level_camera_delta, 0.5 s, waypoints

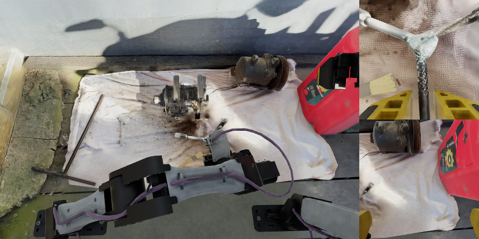R 358 395 269, 1 88 47, 100 0 -2, 94. L 107 703 179, -19 79 58, 95 1 30, 19. Camera 710, 0 92 40, 100 0 0

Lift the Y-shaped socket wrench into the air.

L498500506500500500499
